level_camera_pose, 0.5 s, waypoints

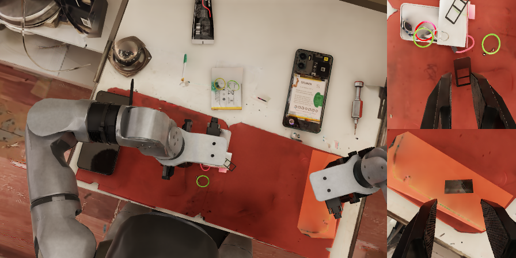R 252 880 67, -27 96 -9, -27 2 96, 41. L -6 888 118, 26 96 -5, -12 -1 -99, 17. Camera 932, 0 98 19, 100 0 0
R563720267473596491473502596041 L499722279526596495488499401017

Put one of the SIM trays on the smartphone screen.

R540721268473596490469502595042 L478721290527596497489500401008
